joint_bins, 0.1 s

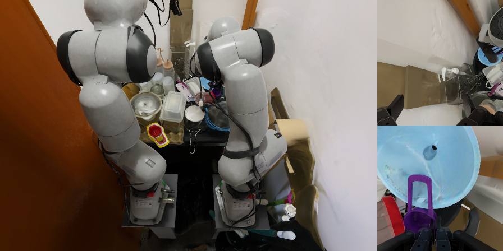R joints 34 26 -28 -116 -1 138 -20, 602 -160 133, 3 -21 -98, 49 -85 20, 4. L joints -34 0 26 -96 -15 130 88, 688 65 574, 53 -29 -80, -84 -8 -53, 89. Camera -309 -5 959, 60 3 -80, 2 -100 -2

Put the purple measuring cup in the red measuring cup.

129 124 126 128 127 124 127 0 128 128 128 128 128 128 128 255
